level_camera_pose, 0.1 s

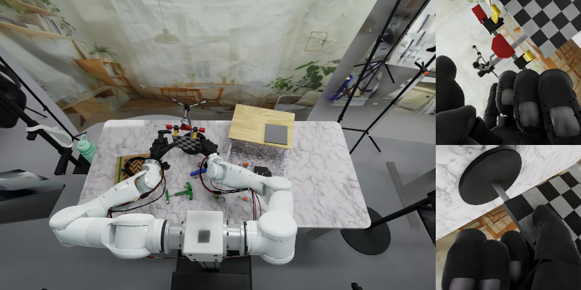R -130 1137 693, -91 24 33, -36 -9 -93, 6, tips 10 -133 189, 20 -140 179, 11 -119 113, 15 -111 103, 21 -115 96. L -224 962 623, 84 13 53, -54 10 84, 59, tips -47 120 204, -37 186 204, -11 118 119, -7 115 105, 2 117 92. Camera 1289, -1 85 52, 100 1 0
R468784423409524533464491407006t500500500i500500500m500500500r500500500l500500500 L444740406584513553446510584059t500500500i500500500m500500500r500500500l500500500

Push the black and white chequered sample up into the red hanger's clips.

R468784426409524533464492407000 L444740406584513553446510583060t501500500
